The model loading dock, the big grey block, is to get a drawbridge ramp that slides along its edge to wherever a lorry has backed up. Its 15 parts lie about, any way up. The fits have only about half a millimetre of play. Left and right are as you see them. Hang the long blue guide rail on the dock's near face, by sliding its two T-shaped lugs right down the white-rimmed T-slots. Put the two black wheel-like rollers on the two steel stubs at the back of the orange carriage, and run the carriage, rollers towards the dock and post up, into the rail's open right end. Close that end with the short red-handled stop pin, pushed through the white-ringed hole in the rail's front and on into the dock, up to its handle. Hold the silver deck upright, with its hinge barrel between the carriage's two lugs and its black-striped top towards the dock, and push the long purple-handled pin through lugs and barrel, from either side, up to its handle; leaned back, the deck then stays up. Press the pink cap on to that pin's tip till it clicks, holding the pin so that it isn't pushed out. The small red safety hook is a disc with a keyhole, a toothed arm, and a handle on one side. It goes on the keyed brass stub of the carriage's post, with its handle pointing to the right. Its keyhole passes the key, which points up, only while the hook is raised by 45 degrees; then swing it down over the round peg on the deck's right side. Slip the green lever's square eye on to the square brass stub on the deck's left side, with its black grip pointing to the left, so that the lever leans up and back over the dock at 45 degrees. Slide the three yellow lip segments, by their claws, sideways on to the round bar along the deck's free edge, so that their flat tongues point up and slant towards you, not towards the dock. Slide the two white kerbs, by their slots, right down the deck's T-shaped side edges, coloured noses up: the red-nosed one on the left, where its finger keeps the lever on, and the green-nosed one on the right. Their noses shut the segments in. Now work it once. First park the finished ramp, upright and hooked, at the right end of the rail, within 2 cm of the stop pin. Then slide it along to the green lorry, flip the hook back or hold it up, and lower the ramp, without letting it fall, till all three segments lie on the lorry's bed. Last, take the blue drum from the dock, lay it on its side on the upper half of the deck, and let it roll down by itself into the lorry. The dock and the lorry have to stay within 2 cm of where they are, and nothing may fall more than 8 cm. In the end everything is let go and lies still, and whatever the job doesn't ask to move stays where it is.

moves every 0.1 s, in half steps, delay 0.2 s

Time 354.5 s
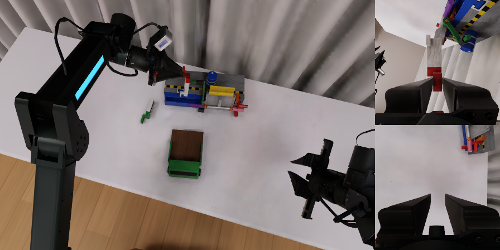C567 R567650287480583552521452585021 L503643350593535492498528596013

R578466480526486432500 L548524497513508492490
R565468486520488443500 L524524496
R555468490517492450500 L510512498
R535474500512496467500 L502508498
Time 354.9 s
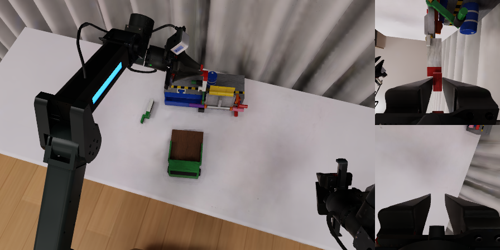C567 R580647280506577564490437577021 L514644351596527489509508599013

R520478509511498482500 L501508496
R512482512508498490500 L501510496
R510482510509500492500 L501508496
R508482511509500494500 L502506498
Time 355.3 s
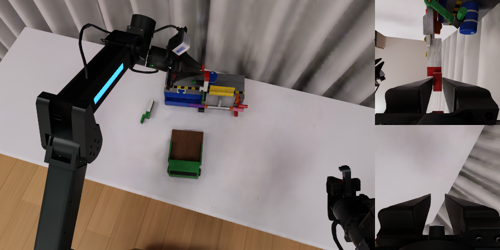C567 R585646279515573566478437574021 L514644351596527489509508599013

R508480511509500494500 L502504498
R505486507505500495500
R505492503
R503494504
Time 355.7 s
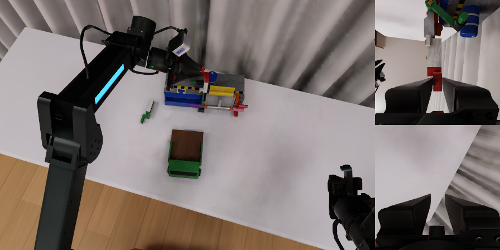C567 R585645279516571568477436573021 L514645351596527489509509599013

R503494504
R502496502
hold
hold
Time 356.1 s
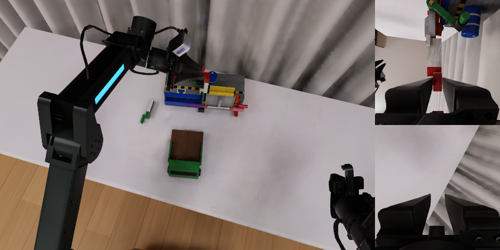C567 R586644280517571569476435572021 L514645351596527489509510599013

hold
L504504497502500498490
L509506496
L508502499
L504496501
L500494502
